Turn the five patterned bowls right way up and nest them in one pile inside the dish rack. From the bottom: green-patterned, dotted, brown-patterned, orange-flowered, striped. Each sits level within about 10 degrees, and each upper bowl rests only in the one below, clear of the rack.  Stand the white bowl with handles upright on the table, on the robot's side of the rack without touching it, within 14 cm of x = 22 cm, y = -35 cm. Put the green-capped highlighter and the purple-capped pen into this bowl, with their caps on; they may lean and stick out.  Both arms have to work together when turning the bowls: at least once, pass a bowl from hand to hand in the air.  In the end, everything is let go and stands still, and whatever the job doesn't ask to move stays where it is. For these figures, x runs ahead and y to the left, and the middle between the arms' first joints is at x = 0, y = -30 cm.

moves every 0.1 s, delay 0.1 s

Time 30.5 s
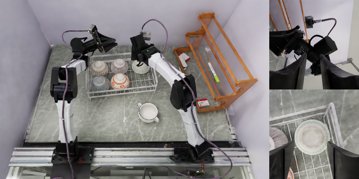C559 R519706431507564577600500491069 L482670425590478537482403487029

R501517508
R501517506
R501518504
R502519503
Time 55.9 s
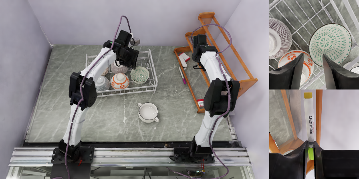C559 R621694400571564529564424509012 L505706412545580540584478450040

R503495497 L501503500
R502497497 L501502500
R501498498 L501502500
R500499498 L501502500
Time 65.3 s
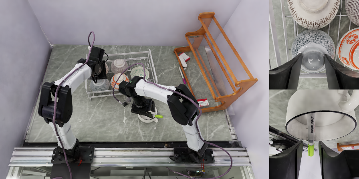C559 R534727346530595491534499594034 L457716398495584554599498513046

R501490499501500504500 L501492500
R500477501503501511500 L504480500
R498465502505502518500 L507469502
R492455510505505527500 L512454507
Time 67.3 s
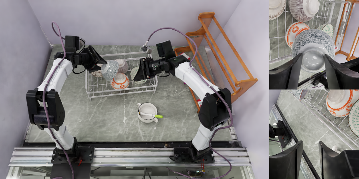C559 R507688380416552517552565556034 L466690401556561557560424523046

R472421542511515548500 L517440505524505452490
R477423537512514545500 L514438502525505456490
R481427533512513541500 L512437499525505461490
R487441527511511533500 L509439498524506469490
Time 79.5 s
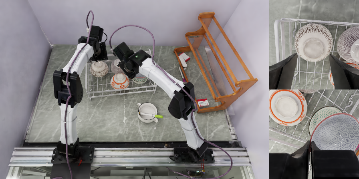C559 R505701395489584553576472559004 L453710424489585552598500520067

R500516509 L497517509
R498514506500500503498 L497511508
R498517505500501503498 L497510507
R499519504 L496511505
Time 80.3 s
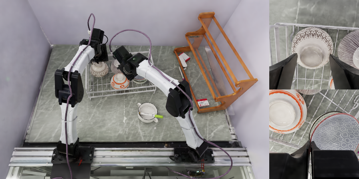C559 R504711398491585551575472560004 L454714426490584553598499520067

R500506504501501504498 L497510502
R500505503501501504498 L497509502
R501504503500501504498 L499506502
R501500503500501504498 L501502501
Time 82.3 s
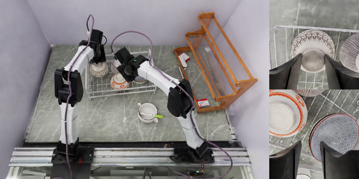C559 R504714399488585552576474559040 L452716427490584553598498521047

L500502499499500500460
R500498499 L500502499
R499494500 L501498498
R499491500 L502494497
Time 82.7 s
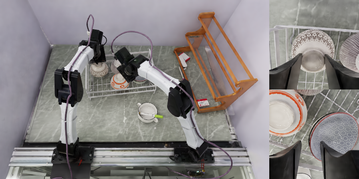C559 R505713398489585551576474559040 L452716427490584553598498521047

R500480499 L505484494
R501474497 L507474491
R502470495499500503500 L510461487
R502471495498500506500 L514448488
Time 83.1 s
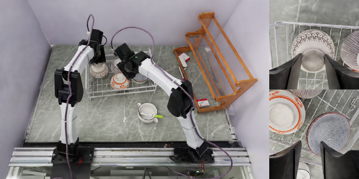C559 R504705399487583554577474558040 L453715424490586550598500520047

R501479496495500513500 L518437486505499499490
R496479499494498521500 L519430482506498499490
R493477504495498528500 L520427473507497498490
R490478507495498533500 L521421465508497497490
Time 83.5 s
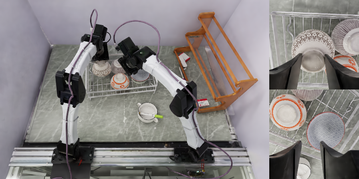C559 R505696399479583552579483559040 L459705420492587549598499518047

R483481508495497535500 L522420468512496490490
R477484508495496537500 L524419473516496482490
R475484509496495537500 L516431488517496472490
R475482508496494538500 L512449498515498464490
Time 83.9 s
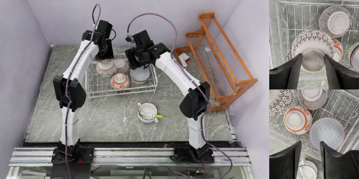C559 R506689401458575551582507557040 L468690411499585552598491517047

R475477509497494539500 L507464509513499459490
R475472509498494540500 L506471516513500456490
R476470509499494540500 L510467518515501454490
R477468508499494540500 L516457516518503452490
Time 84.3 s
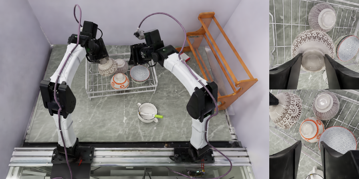C559 R503684404436560549575535556040 L465689409522582553589461523047

R478467508500493539500 L519447516521504451490
R479466508500493539500 L518441516522505451490
R481465507501493539500 L517439516523505451490
R483464505501493539500 L515439514522506452490
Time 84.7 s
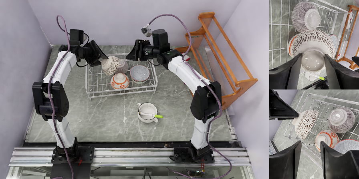C559 R499678407421537548560559554040 L466691411550565558565428524047

R486462504501493539500 L514439511522506452490
R488460504502493538500 L512436509523507453490
R490465503503493534500 L509435506523507458490
R492476503502493530500 L507436504522507462490
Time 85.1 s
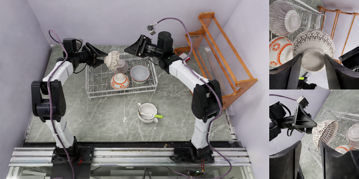C559 R496667410413508548537576554040 L468689415568536563530407521047

R493493503500493522500 L505444502520507471490
R494507503498494515500 L504455500517506479490
R496515502497495509500 L502464498513505487490
R498518500498496505500 L500467497512504492490
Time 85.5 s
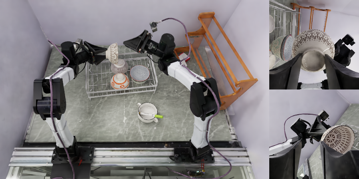C559 R494657411412487546518580557040 L469681417576511565504401512047

R498521500498496502500 L500471496511503495490
R498525501498496500500 L499477497509502497490
R498527502498497499500 L499481497508502498490
R498526502498497499500 L498484498507501499490
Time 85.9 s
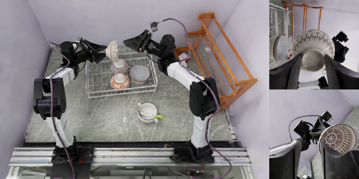C559 R494656411412483544513581558040 L469677416577504563499400507047

R499519502498498499500 L498487498506501499490
R500506500 L499491499504500500490
R501495499 L500493500
R501492498 L500496500
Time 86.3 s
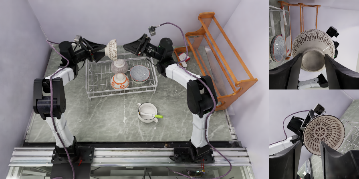C559 R494664411411486543513583555040 L469675416578500563498400503047

R501494499 L500497500
R501495499 L500497500
R500495499 L500497500
R501495499 L500497500
R501496500 L500497500
R501496499 L500497500
R500496499 L500497500
R500496499 L500497500
R500496499 L500497500
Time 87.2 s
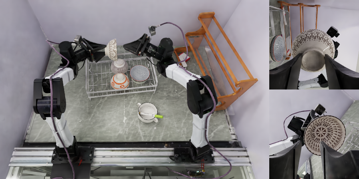C559 R494663411411485542513582556040 L469675416578500563498400503047

R500496499 L500497500
R500496499 L500498500
R500496499
R500496499
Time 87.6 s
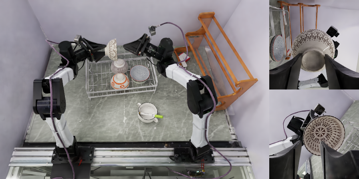C559 R494663411411485542513582556040 L469674415578500563499400502047

R500497499
hold
hold
hold
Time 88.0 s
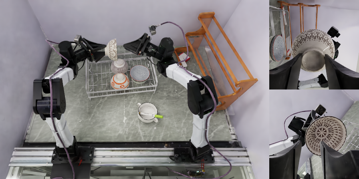C559 R494662411411485542513582556040 L469674415578500563499400502047

hold
hold
hold
hold
R497500499500500500524
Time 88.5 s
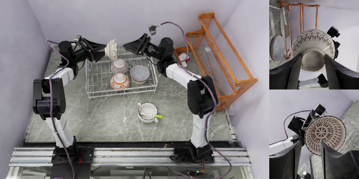C559 R494662411411485542513582556040 L469674415578500563499400502047

R494499498500500500524
R486499495500500500517
R481498493
R475497493
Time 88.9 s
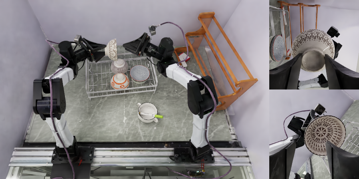C559 R493663411411486542513582555064 L469674415578500563499400502047

R472497494
R475497498
R480501503
R485507506499503500500
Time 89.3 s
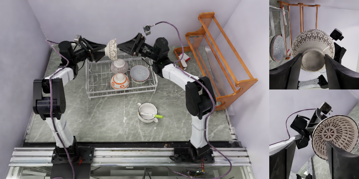C559 R487659407410484540511581557064 L469674415578500563499400502047

R487512507498503499500
R489515507497503499500
R490517507497502499500
R490517507497502499500
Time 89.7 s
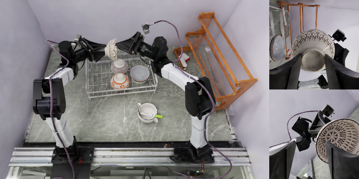C559 R485658407410483541512581558064 L469674416578500563499400502047

R491517506497502499500
R491517506497501499500
R491517506497501499500
R492516505
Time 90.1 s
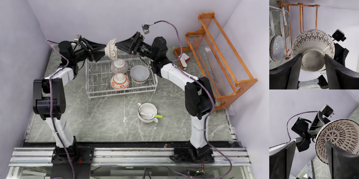C559 R485658408411483542512581558064 L469674416578500563499400502047

R495512504
R498504502
R501498501
R501497500
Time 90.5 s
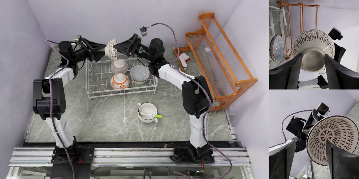C559 R483663409411486543513582555064 L469674416578500563499400502047

R501497500
R501497499
R501497499
R501498499
R501498499
R501498499
R501498499
R501498500
R501498499501500500460
R501498499501500500460
R501498499501500500460
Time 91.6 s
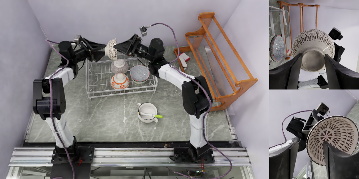C559 R483663409411486543513582555039 L469674416578500563499400502047

R501498499501500500475
R501498499501500500480
R501499500500500500494
hold
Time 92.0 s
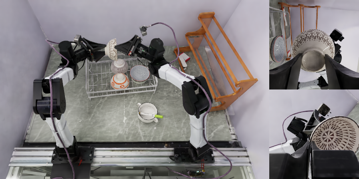C559 R483662409411484543513581557003 L469674416577501563499400502047

hold
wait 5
L501499500500501499522
L501499499500501499522
L501499500500500499521
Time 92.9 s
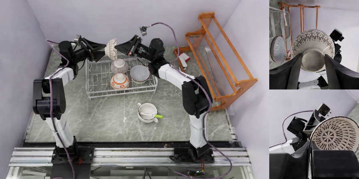C559 R483662409411485543513582556003 L469674416578500563498400502057

R500497499 L500503500
R500497499 L500504500
R500497499 L500504500
R500497499 L500504500
R504497500 L492504499
R508497500 L483504498500500501500
R514502497502500494498 L485510494502502510500
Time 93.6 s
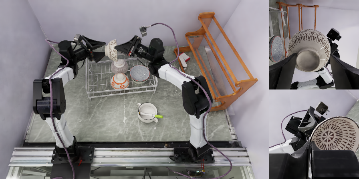C559 R483663409411486543514582555003 L469673416578499563498400502069

R519507493503500486498 L488516491504503518500
R524514488504501475498 L500522488506505528500
R525513483507501467498 L513525483507507535500
R523515478509500462498 L518530480507508540500
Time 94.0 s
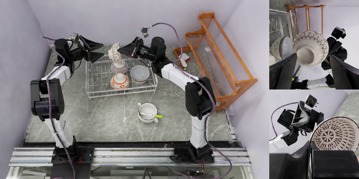C559 R487668408410500544526581552003 L465675415578507562512401495069

R522518477510499459498 L522537478506508543500
R522521480510500457498 L521545477504508545500
R521524480509500455498 L516549477504507546500
R520526476508499454498 L513549476504506546500
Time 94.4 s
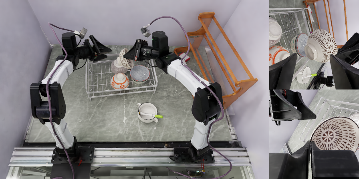C559 R494673403417531546554564555003 L473679412577527558546413480069

R521525475508498454498 L510547476505506547500
R524526477508499454498 L508542476506506547500
R527528480508499453498 L506538478507506548500
R528531483507500453498 L504535479507506548500
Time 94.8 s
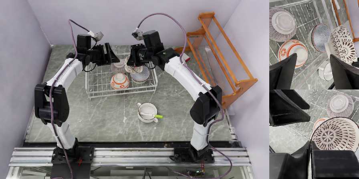C559 R499679395435559547574534558003 L481689406566551556573439469069

R528534485506500453498 L502534480508505548500
R527537489504501456498 L498531482507504544500
R527535490503501459498 L493529484506503540500
R522524496503501470498 L486522489503501529500
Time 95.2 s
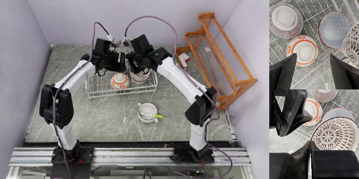C559 R504685388461578550580502560003 L489696401548566558587474458069

R516513501503501480498 L482517493500499521500
R510505505503500488498 L481514495498498514500
R506503507503500493498 L484513494496499510500
R503504506503499494498 L487512492496500508500
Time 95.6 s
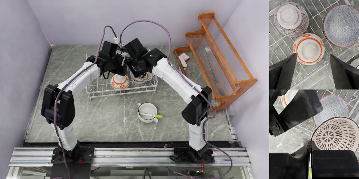C559 R509689386475583550580488559003 L488698401538570561589490456069

R502506505502499494498 L489512492495500507500
R501506505502499495498 L490511493496500506500
R499505503501499497498 L493509494496500504500
R499502501 L496506496497500502500
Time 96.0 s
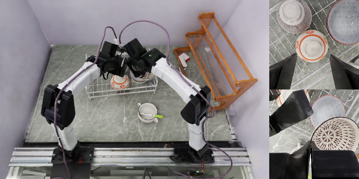C559 R510690388478583552579484559003 L486700400534573560590494456069

R498499499 L499503498
R498498499 L501502499
R498498500
R499498500 L502500501
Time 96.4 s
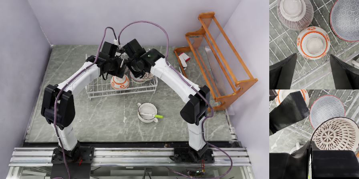C559 R510690388479583552578483560003 L485701399533574558590495456069

L502500501
L502500501
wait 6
L491500501
L482500501
L469500495
R500499501 L461500486
L471500482
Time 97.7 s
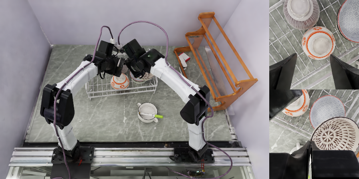C559 R509690388479583552578483560003 L479702400531575558591494459069

R499503506500501500498 L473494478502503500500
R497506510 L473492476503504500500
R496506510 L478497477502504500500
R492514519500501498499 L476498479502503500500
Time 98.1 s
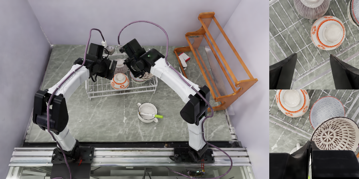C559 R509690388478582552578483560003 L469702395530575558591495460069

R489522526499501496498 L479498480502504500500
R488529531499501495498 L483501481501504499500
R492534530498501494498 L486500484501503499500
R500528518498501494499 L494499488501504499500
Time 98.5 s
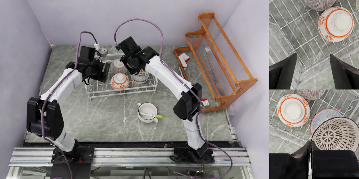C559 R504694395478582553578483560003 L462701391530575559592495460069

R503524512499501495499 L500501489500504499500
R504521508500501496498 L501502490500504500500
R503519508501501497498 L501502490
R505525506500501496498 L500502490
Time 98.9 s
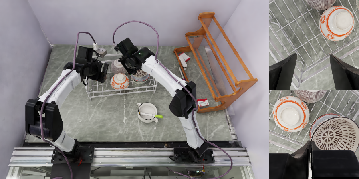C559 R502699398479582553578482560003 L461701391531574560591495459069

R506525504499501496498 L500502490
R507523504500501496498 L500501492
R506518504500501497499 L501500495
R506516504501501497498 L501500498
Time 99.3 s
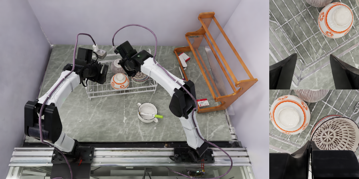C559 R502705399480583552578482560003 L461701389532574559590495457069

R507513504
R507513503
R507511501
R506508501
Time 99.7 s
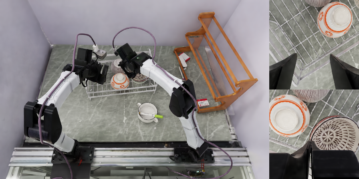C559 R502708399481583552578481559003 L461701388532574559590495457069

R505504500
R505503500
R505502499
R505502499
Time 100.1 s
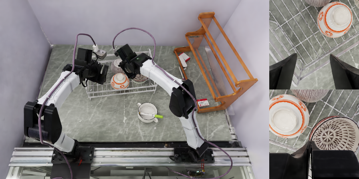C559 R503709400481583553578480559003 L461701388532574559590495457069

R505502499
R505502499
R505502499
R504502499
R503501499
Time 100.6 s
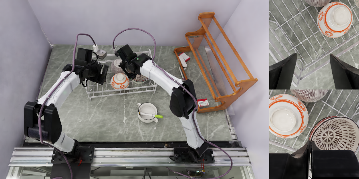C559 R503710400482583553578479559003 L461701388532574559590495457069

R503501499
R502501499
R502501499
R502501499
R501500499
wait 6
R501500499499500500539 L499501500500499500494
R501500499499500500539 L499501500500499500494
R501500499499500500531
